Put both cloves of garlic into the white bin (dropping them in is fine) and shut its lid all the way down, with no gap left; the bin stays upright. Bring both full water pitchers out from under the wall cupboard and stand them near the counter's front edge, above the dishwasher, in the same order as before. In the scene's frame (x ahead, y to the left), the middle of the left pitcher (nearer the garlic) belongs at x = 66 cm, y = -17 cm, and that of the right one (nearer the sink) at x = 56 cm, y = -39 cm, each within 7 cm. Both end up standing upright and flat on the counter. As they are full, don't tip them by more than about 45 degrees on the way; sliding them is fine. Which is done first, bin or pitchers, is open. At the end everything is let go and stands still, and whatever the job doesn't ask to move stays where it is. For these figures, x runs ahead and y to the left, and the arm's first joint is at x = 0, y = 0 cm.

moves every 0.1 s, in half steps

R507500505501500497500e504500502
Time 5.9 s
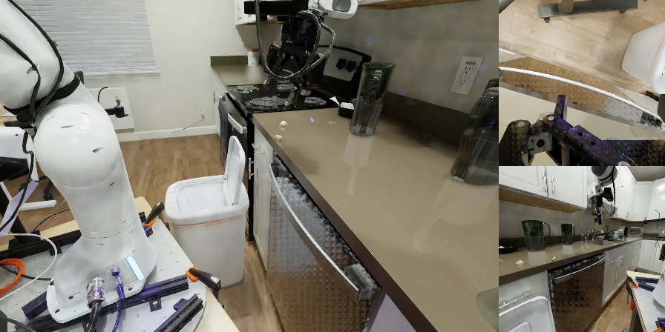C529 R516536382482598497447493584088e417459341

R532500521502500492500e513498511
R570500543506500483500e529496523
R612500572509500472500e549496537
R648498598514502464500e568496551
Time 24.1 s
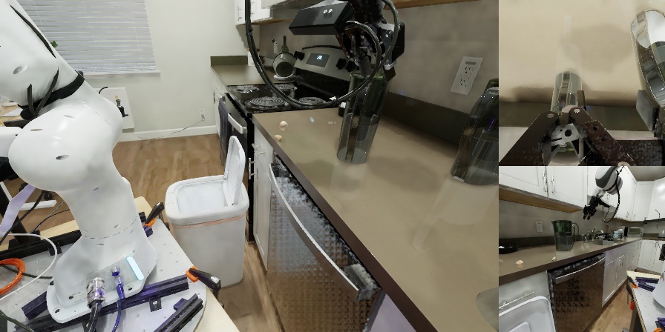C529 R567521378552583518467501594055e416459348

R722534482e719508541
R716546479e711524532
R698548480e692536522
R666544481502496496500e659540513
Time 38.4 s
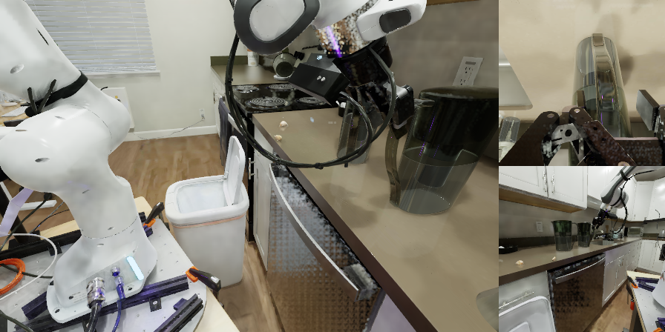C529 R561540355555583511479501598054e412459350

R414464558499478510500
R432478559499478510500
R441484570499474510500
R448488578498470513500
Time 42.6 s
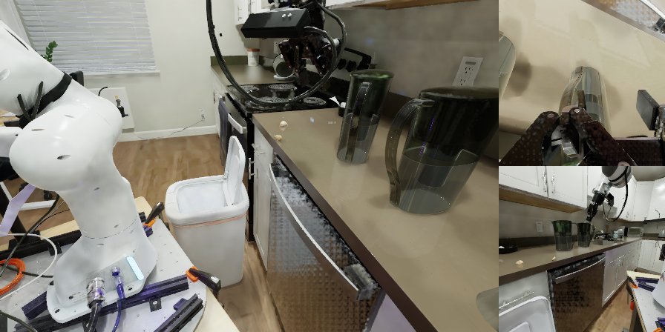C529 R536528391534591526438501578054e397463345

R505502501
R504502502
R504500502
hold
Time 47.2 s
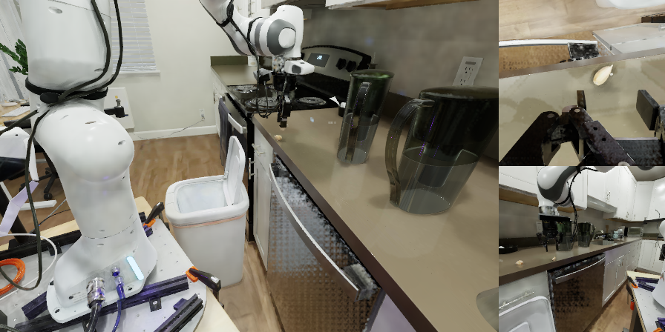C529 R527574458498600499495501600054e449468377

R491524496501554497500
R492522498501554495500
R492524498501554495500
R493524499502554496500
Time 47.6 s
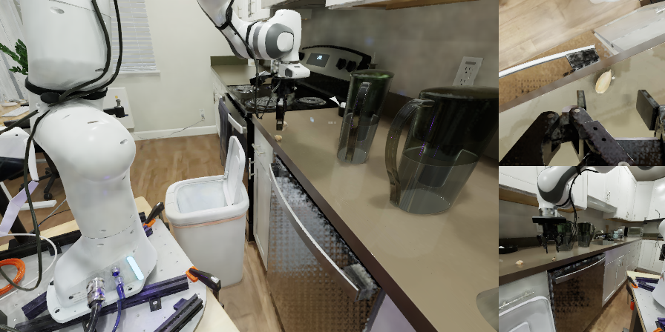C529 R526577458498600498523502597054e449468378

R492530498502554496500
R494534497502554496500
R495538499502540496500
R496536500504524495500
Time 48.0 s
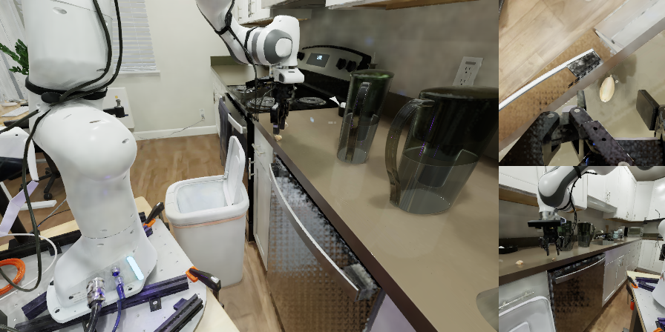C529 R525581457498600498545502589054e449468379

R497534502504514495500
R497530499503510498500
R497526499503508498500
R498526501503506498500
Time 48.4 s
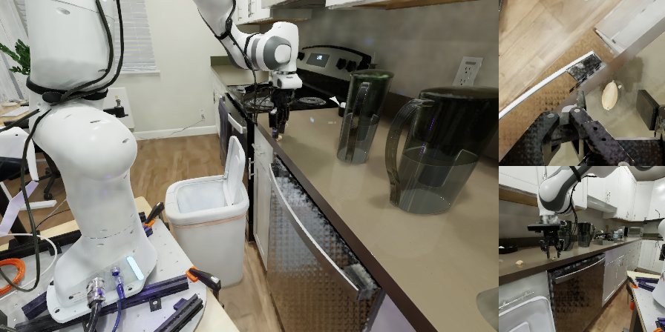C529 R525584457499600498549503587054e450469380

R498524501505506497500
R497520502505504497500
R497514502505504497500
R496508500
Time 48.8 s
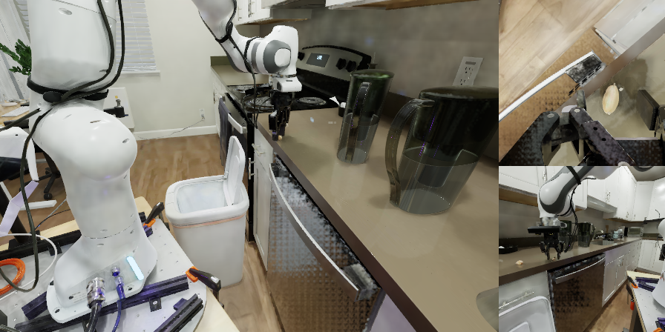C529 R525586457499600498550502587054e450470381

R497506502
R496506500
R496506500
R496506500
R496506500
R496506500
R495504499
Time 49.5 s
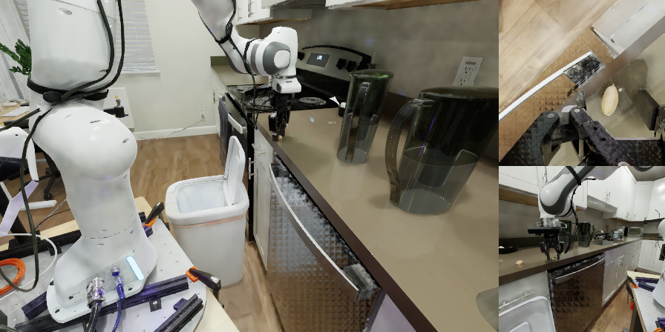C529 R525587457500600499550501586054e450470381

R495500499
R495496499
R496494500
R496492500
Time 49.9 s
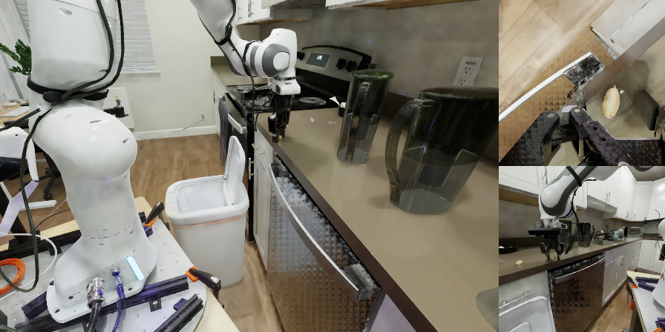C529 R525588457500600500551500586054e450470381

R496492500
R496492500501500502460
R495492499501500502460
R495492499500500500460
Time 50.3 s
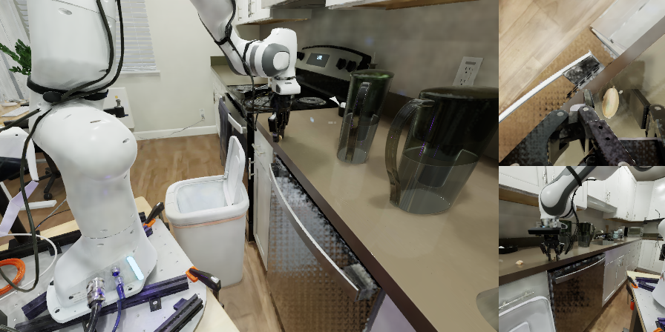C529 R525588458500600500551500586037e450469380

R495494499500500500460
R496494498500500500468
R496496498500500500477
R498496497500500500484
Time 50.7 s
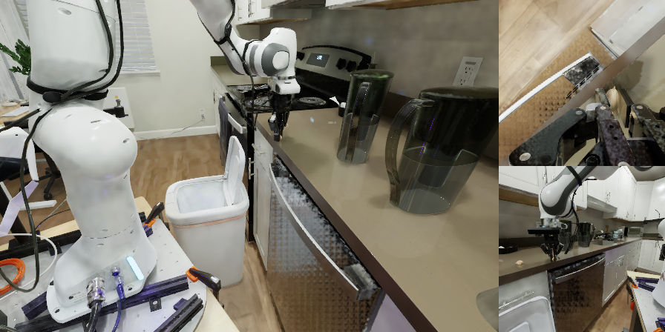C529 R525588458500600500551500586017e450469380

R498496497500500500484
R498496497500500500484
R496496498
R496496498
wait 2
R492472502
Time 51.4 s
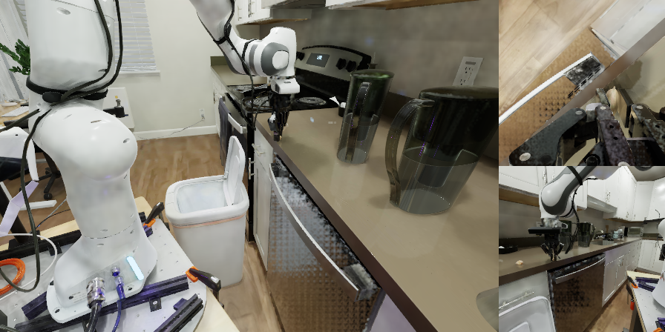C529 R525587457500600500551500586017e449469380

R485448506
R479426507
R471412505
R477432499
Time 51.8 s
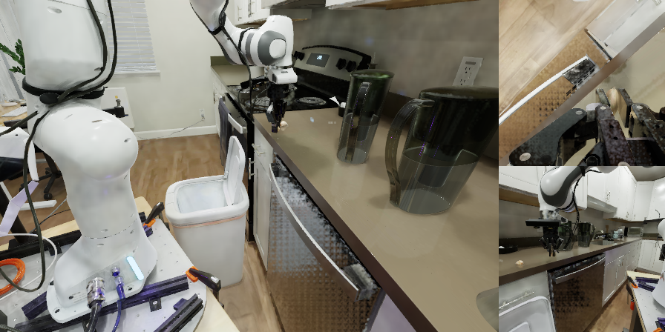C529 R522578459502600502551497586016e446467377

R486458496495498503490
R495482496495498503490
R500498496493500504490
R500502496493500504490
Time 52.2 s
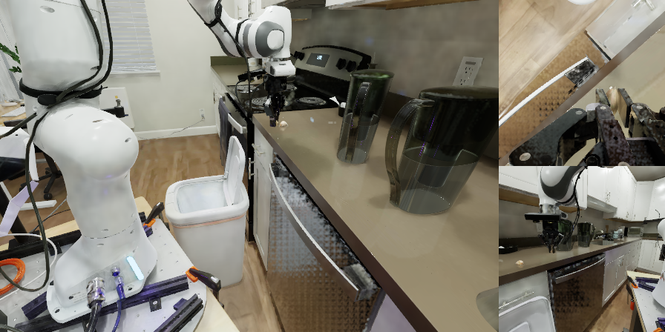C529 R521574459501600503551497586016e444465375

R500502496493500504490
R502502496495500503490
R502502496495498503490
R503502498495498503490
R503502498495498503490
R503502498495498503490
R503502498495498503490
R503502498495498503490
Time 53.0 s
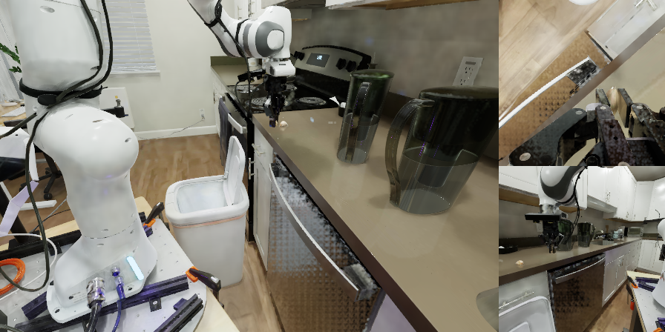C529 R520574459501600502551498586016e444465375

R503502498
R505500501
R508500502
R508500502
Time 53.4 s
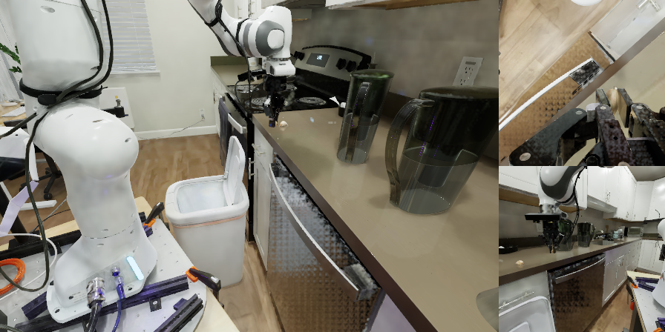C529 R520574458500600501551499586016e444465375

R508502502
R508502502
R489510518497494499490e504506511
R441530554497482499490e496508525
R367558598497466499490e483510542
R287588635499448498490e466514558
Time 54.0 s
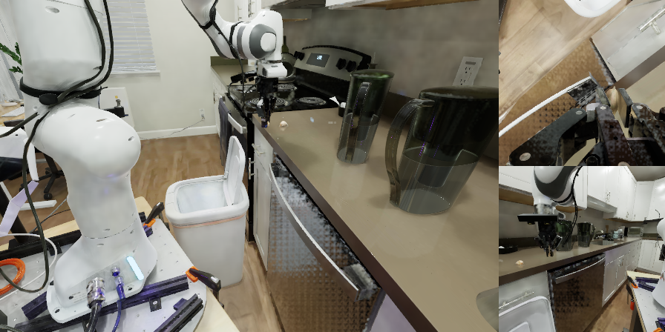C529 R509578466499600499543501590016e443466378

R325576609501458497490e471512546
R290588601502452496490e460512548
R271592582502448496490e452512546
R245598569504442495490e442512544
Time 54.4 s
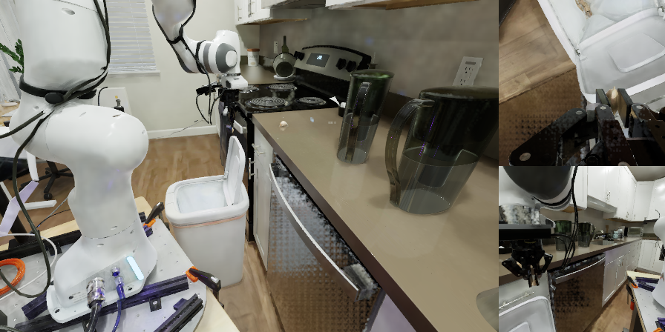C529 R473591483498600498518502598016e437468385

R311572543504456495490e457508529
R339562525504462495490e460508523
R402542510505474497490e475504512
R450526505505484497490e487502505
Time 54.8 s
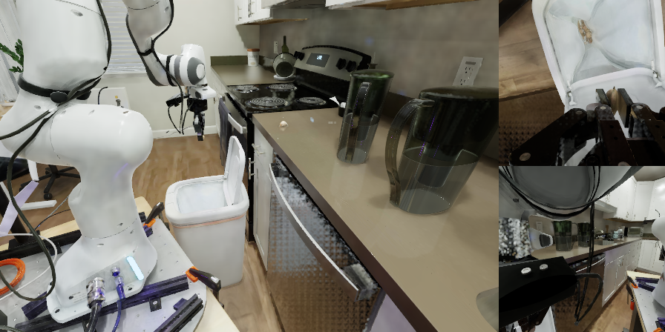C529 R446600487499600498499502600016e430469390

R481514504505490497490
R502506503505494497490
R508504502505496497490
R506504503505496497490
R506504503505496497490
R506504503505496497490
R506504503505496497490
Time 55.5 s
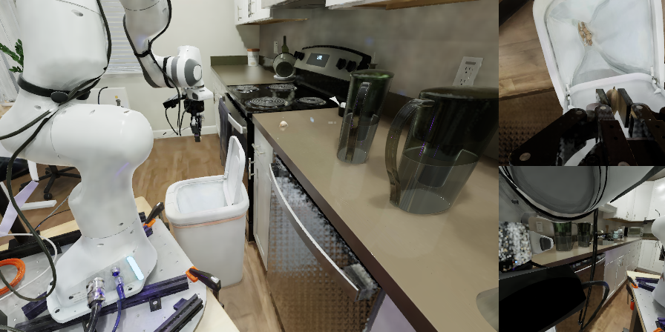C529 R444601487499600498497502600016e430470390

R506504503506496499490
R505504501
R504504500
R503502498
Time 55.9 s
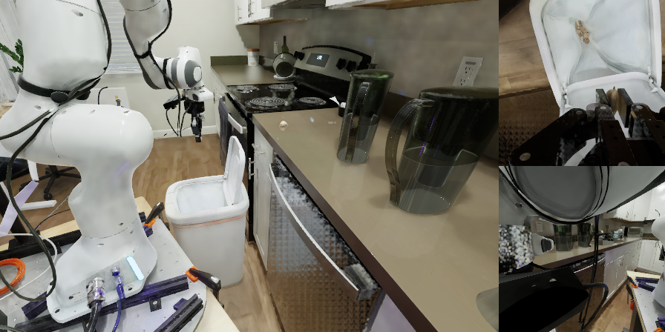C529 R445601487500600499496501600016e430470390

hold
hold
R502500499500500500539
R502500499500500500539
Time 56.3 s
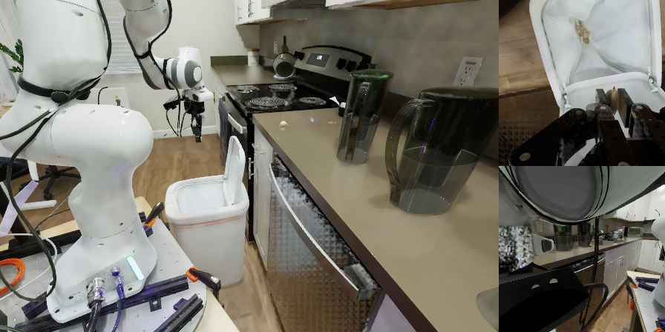C529 R445601487500600499496501600021e430470390

R502498499500500500537
R502498499500500500529
R502498499500500500520
R502498499500500500511
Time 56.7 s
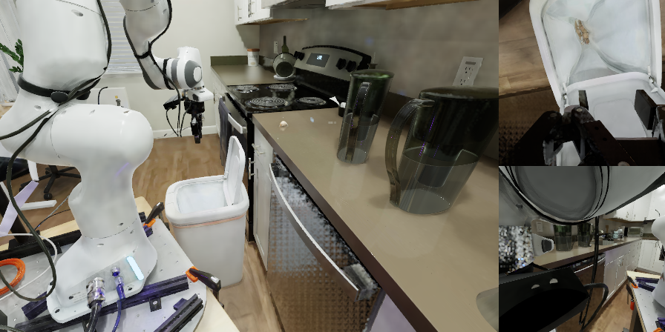C529 R445601487500600499496501600053e430470390

hold
hold
hold
hold
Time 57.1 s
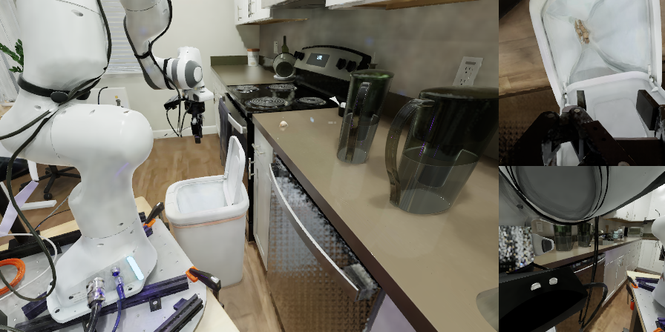C529 R445601487500600499496501600054e430470390

hold
hold
hold
hold
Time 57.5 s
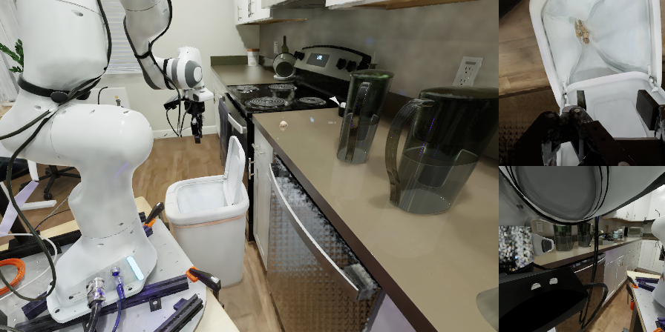C529 R445601487500600499496501600054e430470390

hold
hold
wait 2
R507496505e503500501
R527490515500494500500e508504507
